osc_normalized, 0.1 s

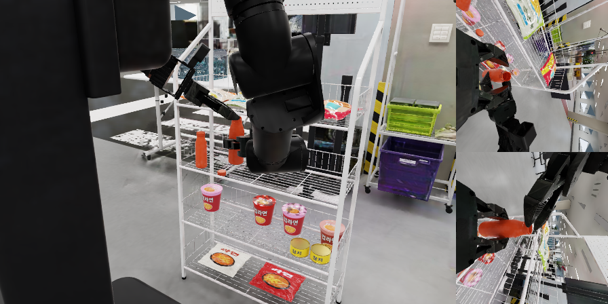R 375 -20 -46, 60 77 -21, 79 -62 0, 43. L 365 -26 36, 59 -59 -55, -71 -71 1, 55. Camera -474 -554 278, 78 52 -34, 55 -83 0

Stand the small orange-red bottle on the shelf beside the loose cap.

[0.000, 0.000, 0.000, 0.000, 0.000, 0.000, 1.00, 0.009, -0.015, -0.007, 0.000, 0.000, 0.000, -0.19]
